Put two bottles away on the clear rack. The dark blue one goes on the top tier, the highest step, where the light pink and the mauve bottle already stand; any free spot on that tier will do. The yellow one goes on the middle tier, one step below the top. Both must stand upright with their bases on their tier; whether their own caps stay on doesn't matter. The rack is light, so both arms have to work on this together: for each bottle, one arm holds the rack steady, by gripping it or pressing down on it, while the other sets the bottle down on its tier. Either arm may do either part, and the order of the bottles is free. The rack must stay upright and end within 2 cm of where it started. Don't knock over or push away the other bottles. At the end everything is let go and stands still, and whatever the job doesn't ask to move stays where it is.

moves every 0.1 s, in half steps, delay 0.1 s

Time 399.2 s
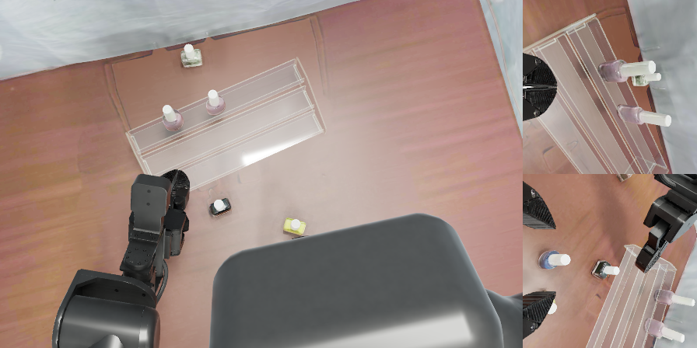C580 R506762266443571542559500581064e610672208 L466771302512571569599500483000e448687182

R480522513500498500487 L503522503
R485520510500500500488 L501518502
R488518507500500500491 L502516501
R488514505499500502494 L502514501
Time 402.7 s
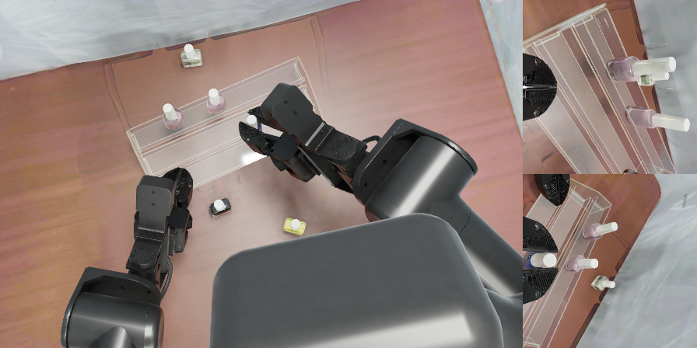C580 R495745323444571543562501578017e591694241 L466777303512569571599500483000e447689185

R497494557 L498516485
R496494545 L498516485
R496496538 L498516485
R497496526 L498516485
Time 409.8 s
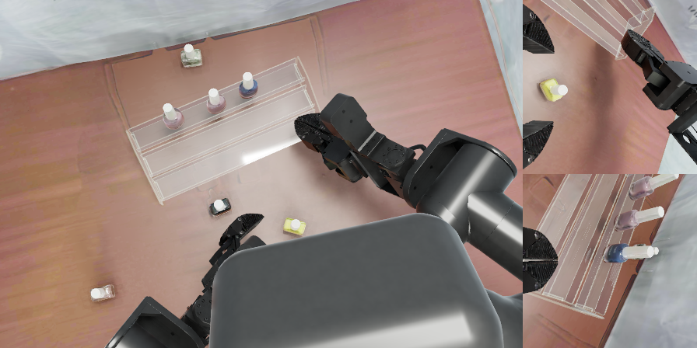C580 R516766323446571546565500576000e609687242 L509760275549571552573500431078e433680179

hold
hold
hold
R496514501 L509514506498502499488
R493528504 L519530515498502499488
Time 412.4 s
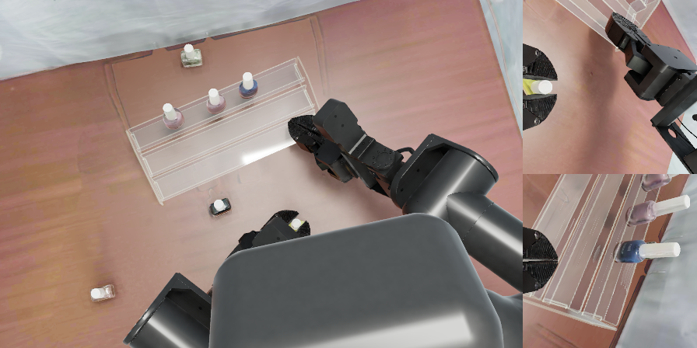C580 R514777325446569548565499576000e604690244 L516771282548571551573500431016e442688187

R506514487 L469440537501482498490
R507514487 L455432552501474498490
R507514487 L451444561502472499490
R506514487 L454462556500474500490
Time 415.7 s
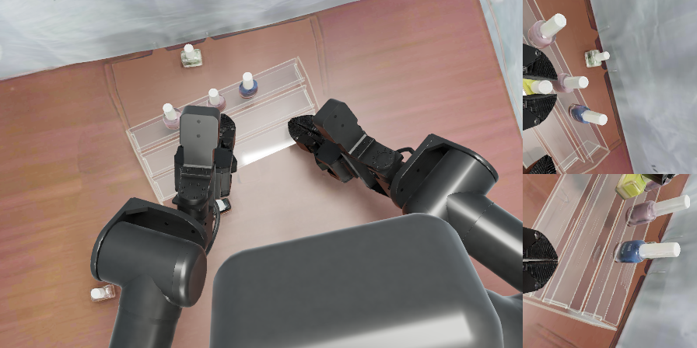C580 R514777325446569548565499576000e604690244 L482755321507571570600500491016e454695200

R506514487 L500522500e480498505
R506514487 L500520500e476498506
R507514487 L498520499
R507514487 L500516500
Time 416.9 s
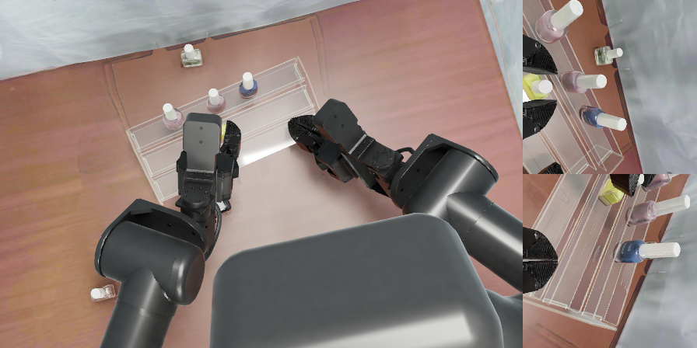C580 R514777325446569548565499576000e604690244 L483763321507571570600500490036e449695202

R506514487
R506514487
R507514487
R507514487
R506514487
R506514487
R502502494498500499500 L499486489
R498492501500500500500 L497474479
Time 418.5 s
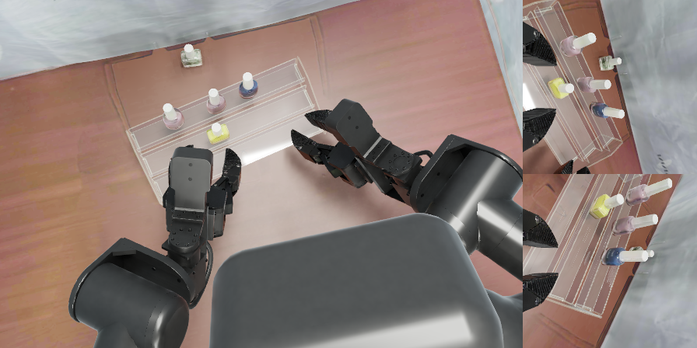C580 R518762320445569547565499576033e612685240 L481747305507571570600500490052e445689187

R511492490500500500518 L497494487500500500506
R511492490500500500516 L498496485500500500505
R511492490500500500512 L497496487
R507494489500502500505 L497496489
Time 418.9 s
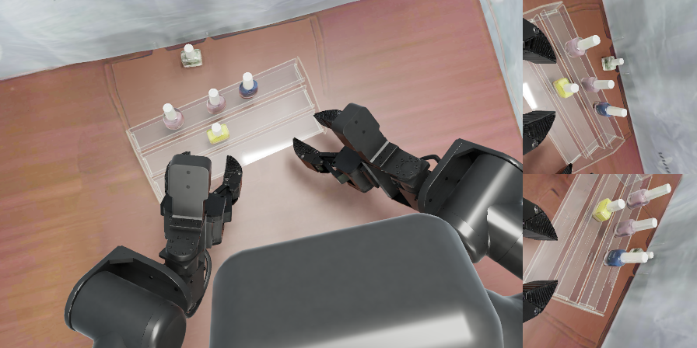C580 R519761318445570547564499576049e614683238 L480746303507571570599500490057e444688185

R509494490500502500511 L497494489
R509492488499500502510 L497494487
R508494492500500500508 L497496489
R503498497 L498500493
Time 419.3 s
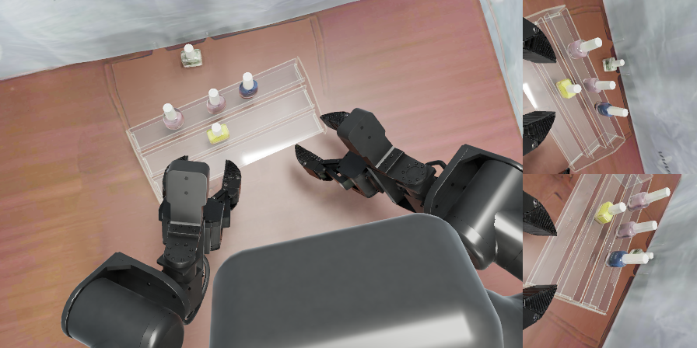C580 R521759316445569547565499576059e616682237 L480745301507571570599500490057e443687183

hold
hold
hold
hold
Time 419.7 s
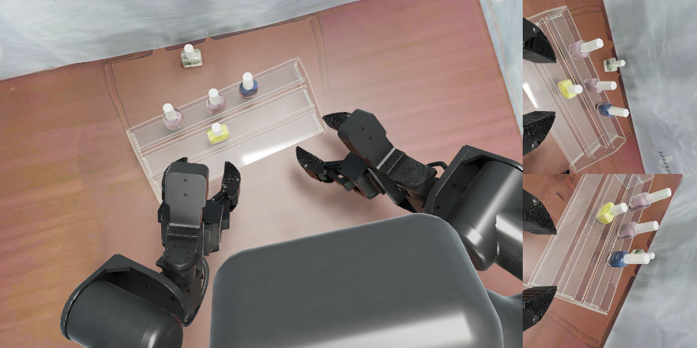C580 R521759316446570547565499576060e616681236 L480745301507571570600500490057e443686183

hold
hold
hold
hold
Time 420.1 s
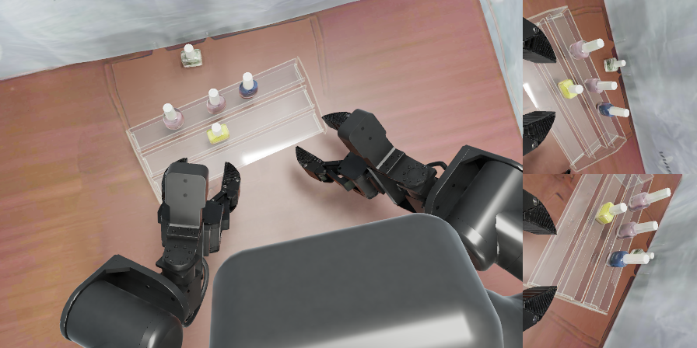C580 R521759316446570547565499576060e616681236 L480745301507571570600500490057e443686183

hold
hold
hold
hold
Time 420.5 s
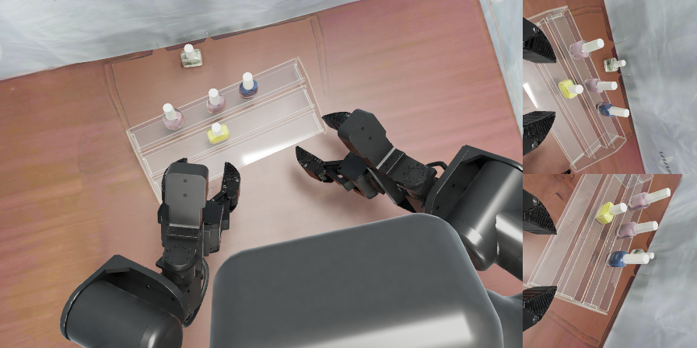C580 R521759316446570547565499576060e616681236 L480745301507571570600500490057e443686183

hold
hold
hold
hold
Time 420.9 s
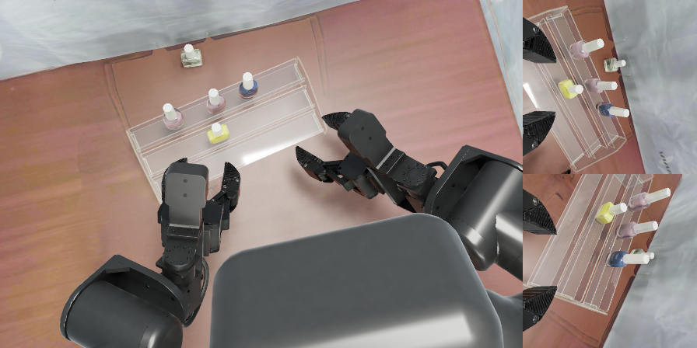C580 R521759316446570547565499576060e616681236 L480745301507571570600500490057e443686183

done
